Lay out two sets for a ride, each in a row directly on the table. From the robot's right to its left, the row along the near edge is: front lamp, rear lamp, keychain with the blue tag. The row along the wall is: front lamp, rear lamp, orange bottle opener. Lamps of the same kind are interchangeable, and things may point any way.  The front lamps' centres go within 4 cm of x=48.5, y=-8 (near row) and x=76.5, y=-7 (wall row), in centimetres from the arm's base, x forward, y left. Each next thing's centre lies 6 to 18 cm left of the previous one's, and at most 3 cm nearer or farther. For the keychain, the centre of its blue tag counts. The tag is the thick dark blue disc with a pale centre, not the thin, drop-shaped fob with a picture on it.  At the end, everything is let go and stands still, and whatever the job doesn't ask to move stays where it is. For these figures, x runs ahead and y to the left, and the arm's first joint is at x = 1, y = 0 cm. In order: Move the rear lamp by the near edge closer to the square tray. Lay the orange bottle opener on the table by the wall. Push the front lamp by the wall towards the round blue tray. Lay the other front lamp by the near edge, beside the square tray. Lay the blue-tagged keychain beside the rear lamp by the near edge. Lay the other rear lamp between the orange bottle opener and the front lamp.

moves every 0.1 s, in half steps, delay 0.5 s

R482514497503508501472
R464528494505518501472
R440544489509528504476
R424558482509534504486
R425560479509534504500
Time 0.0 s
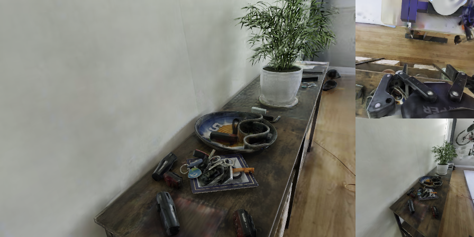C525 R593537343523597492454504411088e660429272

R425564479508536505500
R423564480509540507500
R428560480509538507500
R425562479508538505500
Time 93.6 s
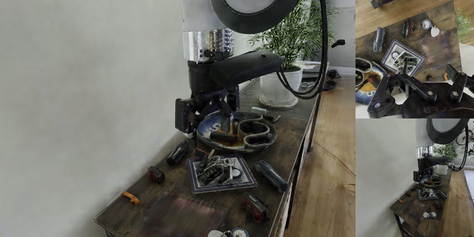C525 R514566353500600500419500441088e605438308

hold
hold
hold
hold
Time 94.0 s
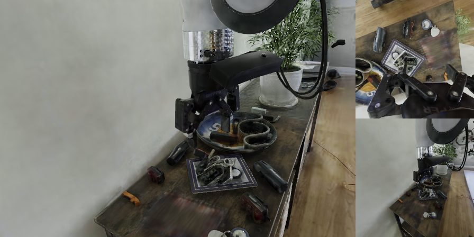C525 R514566353500600500419500441088e605438308

done
